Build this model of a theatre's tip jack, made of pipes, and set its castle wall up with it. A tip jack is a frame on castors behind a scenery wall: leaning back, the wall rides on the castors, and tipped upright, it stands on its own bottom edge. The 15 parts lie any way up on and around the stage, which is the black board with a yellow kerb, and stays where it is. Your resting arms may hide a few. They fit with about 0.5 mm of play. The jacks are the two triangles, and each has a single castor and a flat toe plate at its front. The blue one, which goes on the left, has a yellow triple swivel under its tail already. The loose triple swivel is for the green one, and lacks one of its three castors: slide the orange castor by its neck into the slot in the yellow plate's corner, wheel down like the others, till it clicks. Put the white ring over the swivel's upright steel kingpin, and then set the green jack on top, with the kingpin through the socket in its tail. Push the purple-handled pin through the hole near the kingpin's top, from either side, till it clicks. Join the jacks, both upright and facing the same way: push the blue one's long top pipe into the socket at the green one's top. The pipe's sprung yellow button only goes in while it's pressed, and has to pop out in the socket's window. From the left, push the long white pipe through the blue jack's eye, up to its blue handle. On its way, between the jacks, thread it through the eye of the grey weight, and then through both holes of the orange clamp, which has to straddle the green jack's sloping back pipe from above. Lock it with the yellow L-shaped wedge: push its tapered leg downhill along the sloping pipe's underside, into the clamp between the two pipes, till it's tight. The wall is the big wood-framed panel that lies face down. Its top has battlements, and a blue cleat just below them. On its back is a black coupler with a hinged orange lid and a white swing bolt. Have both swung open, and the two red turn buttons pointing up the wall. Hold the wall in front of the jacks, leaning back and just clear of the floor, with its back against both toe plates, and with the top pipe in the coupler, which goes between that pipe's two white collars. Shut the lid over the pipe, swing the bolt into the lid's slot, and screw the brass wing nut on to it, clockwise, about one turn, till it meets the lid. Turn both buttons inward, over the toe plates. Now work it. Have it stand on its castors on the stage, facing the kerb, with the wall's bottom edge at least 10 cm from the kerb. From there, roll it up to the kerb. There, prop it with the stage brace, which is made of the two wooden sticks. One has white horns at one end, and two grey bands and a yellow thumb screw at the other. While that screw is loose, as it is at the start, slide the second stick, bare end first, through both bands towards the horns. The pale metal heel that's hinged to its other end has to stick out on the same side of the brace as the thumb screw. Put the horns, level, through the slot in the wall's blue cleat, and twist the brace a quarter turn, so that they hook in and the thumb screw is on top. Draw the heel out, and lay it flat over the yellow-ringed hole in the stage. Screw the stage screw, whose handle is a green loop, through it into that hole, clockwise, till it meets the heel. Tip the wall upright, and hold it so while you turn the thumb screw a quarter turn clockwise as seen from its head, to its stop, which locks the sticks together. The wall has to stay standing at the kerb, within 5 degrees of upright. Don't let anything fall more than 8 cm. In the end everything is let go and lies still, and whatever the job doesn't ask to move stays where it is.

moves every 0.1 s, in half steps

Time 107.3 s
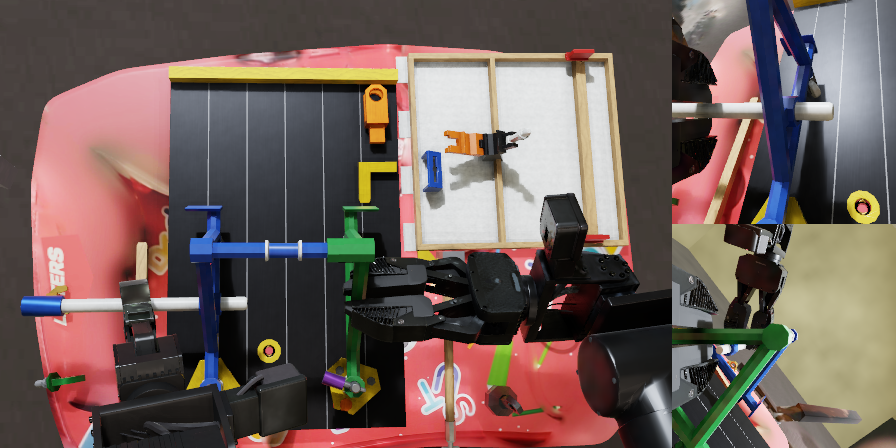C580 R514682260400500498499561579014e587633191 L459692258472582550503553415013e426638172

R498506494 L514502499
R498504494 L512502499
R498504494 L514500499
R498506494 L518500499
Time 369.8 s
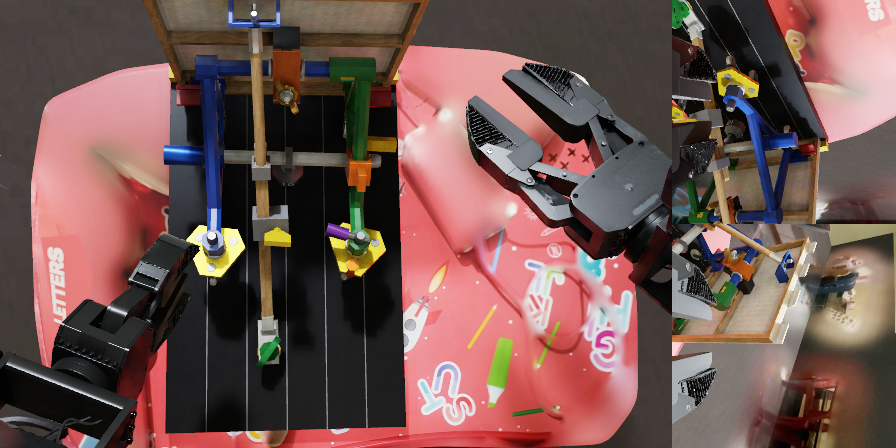C580 R541648305442537572578500563030e622603187 L475670267529577557519437575019e397567236

done
